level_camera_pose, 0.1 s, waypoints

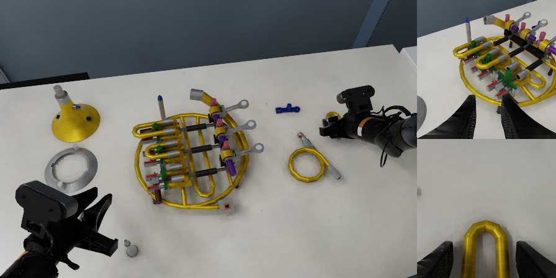R 337 722 535, -17 70 69, 97 1 24, 54. L -187 541 237, 38 42 82, 91 0 -42, 22. Camera 736, 0 83 55, 100 0 0
R584681384483570569597501524054 L453635309538542582591500458022

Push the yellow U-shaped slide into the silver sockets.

R585680384483571569597500524052 L454635309538542582591500458023
